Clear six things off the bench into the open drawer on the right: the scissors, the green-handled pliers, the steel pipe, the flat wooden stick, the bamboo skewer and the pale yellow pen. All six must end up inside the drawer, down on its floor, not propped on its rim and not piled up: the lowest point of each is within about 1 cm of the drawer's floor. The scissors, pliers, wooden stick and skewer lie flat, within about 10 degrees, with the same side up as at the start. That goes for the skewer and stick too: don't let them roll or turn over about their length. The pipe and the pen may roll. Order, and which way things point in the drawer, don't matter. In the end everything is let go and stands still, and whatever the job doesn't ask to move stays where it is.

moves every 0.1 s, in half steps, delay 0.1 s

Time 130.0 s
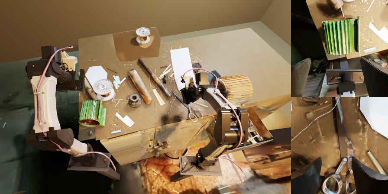C557 R564709382471584546586501552052 L410655363502589546600500496087

R537514476495504495500
R534518474495506495500
R532518473495506495500
R530518473493504496500
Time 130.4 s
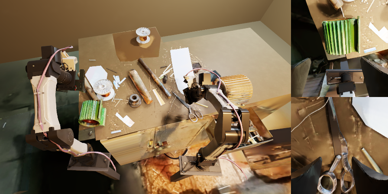C557 R568710382472584546586500550052 L410655363502589546600500496087

R531516477495504495500
R531516477495504495500
R525516477495504497500
R520516476493504498500
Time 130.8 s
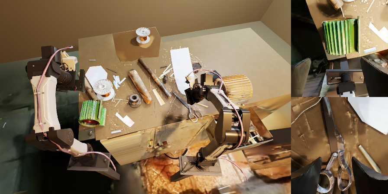C557 R571710381474584547587500549052 L410655363502589546600500496087

R517516477493504498500
R515516477495504497500
R513516478495502497500
R513516478493502498500
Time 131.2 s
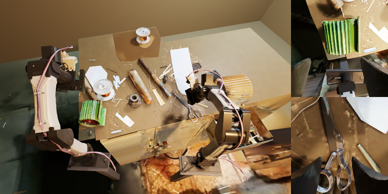C557 R571711381474585546587500549052 L410655363502589546600500496087

R510508485
R508502490
R506500492
R505498495
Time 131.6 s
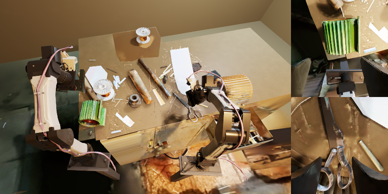C557 R572712379474586544587501549052 L410655363502589546600500496087

R504496499
R502496499
hold
hold
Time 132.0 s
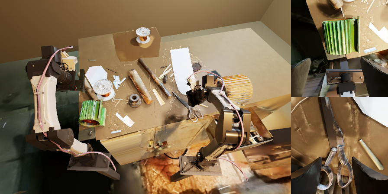C557 R573712378474586544587501549052 L410655363502589546600500496087

hold
hold
hold
R496522501
R494540500
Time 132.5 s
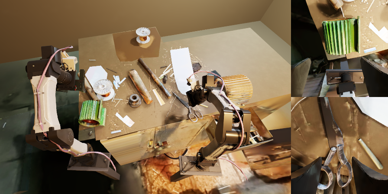C557 R573712378475586544587501549052 L410655363502589546600500496087

R491550498500502500500
R493544498
R493544498
R492544500494502502500
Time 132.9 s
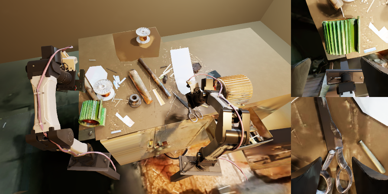C557 R573717379476585547588498548052 L410655363502589546600500496087

R491546496492502502500
R490544494492502502500
R491540496492500502500
R491540498492500502500
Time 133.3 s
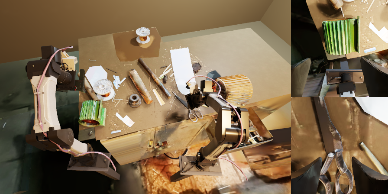C557 R574720378476585547588498547052 L410655363502589546600500496087

R489540499494500502500
R489536497494500502500
R490530494494500502500
R489526497494500502500
